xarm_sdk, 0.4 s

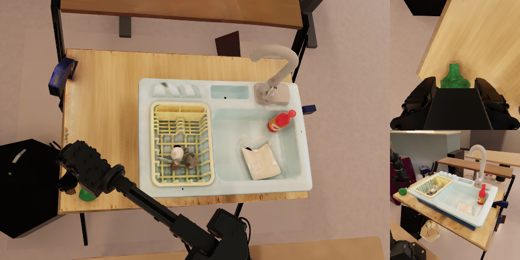R 250 318 56, -15 2 -99, 43 -90 -8, 50. Camera 158 244 775, 25 -22 -94, -10 -97 20
arm.set_servo_cartesian([249.9, 318.0, 56.3, -175.1, 7.0, 26.4])
arm.set_gripper_position(830)

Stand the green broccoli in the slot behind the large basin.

arm.set_servo_cartesian([229.3, 307.0, 78.2, -171.6, -7.1, 25.1])
arm.set_gripper_position(844)
